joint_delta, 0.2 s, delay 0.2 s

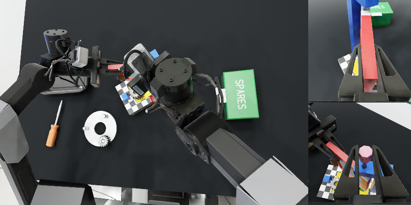R joints 40 92 -83 -11 -3 -16, 460 -51 290, 72 61 -32, 65 -76 -1, 16. L joints -22 119 -118 24 -61 49, 460 25 197, -1 -97 -24, -100 1 0, 14. Camera 299 -196 730, 11 22 -97, 2 -97 -22

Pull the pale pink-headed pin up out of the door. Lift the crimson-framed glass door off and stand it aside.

R499500502494501500524 L500500500500500500486
